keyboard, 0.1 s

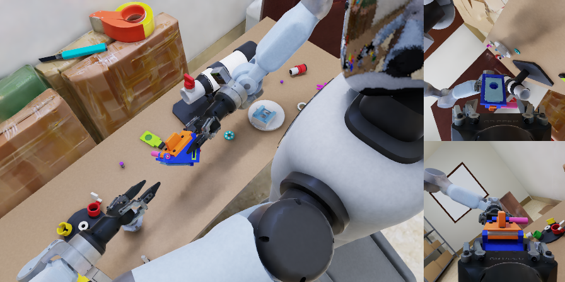R -75 758 427, -60 1 -80, -61 63 47, 60. L -149 757 331, 59 10 80, -62 69 37, 72. Camera 1415, 0 86 51, 100 0 0

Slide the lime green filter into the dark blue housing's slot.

R> d1 x41 L> d1 w1
